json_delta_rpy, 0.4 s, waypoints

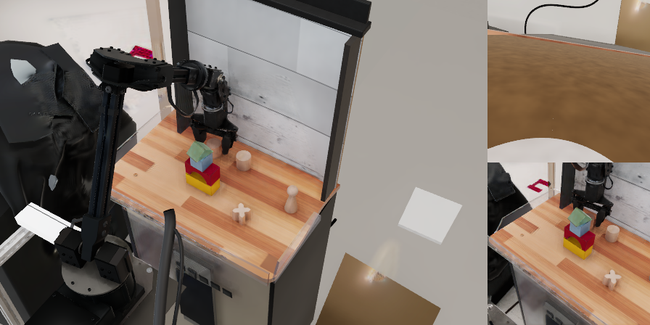R 368 42 32, 0 0 -100, 12 -99 0, 49. Camera -285 -423 843, 58 35 -74, 52 -85 0

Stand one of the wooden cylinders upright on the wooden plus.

{"arm": {"position": {"x": -0.8, "y": 0.2, "z": -12.9}, "rotation": {"roll": 0.5, "pitch": 0.0, "yaw": -0.3}, "grip": 0.89}}
